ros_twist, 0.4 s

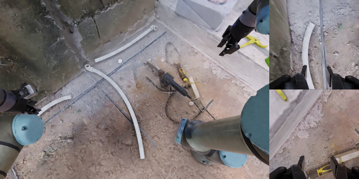R 425 -578 233, 0 0 -100, -89 46 0, 55. L 455 394 167, 16 7 -98, -93 -31 -18, 41. Camera 153 -3 752, 37 -13 -92, -33 -94 0

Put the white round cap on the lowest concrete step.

right_twist: {linear: {x: 0.139, y: 0.265, z: -0.036}, angular: {x: 0.00, y: 0.00, z: -0.41}}
right_gripper: {position: 0.055}
left_twist: {linear: {x: 0.000, y: 0.000, z: 0.000}, angular: {x: 0.00, y: 0.00, z: 0.00}}
left_gripper: {position: 0.041}
